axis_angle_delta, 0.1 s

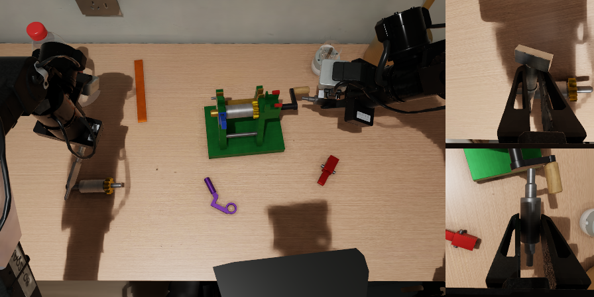R 387 -175 137, 32 45 -83, 94 -26 22, 18. L 387 301 76, 9 10 -99, -33 -94 -12, 12. Camera 100 56 683, 37 -4 -93, -12 -99 0

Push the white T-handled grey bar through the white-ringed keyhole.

right position: 0.5 2.5 2.1; rotation: -0.08 -0.63 0.77 7.3; gripper: 0.0
left position: 0.3 -0.6 2.5; rotation: -0.60 -0.52 0.60 7.2; gripper: 0.0
